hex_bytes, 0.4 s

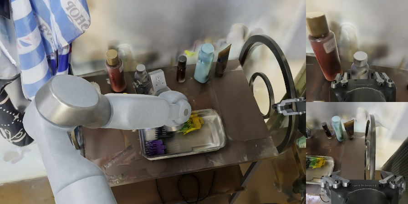R 360 730 481, -14 82 56, 97 1 24, 102. L -42 918 708, -30 54 79, 93 -1 36, 44. Camera 957, 0 84 55, 100 0 0

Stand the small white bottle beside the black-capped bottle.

80080080080080080000082D7FA7E9800800800AA1
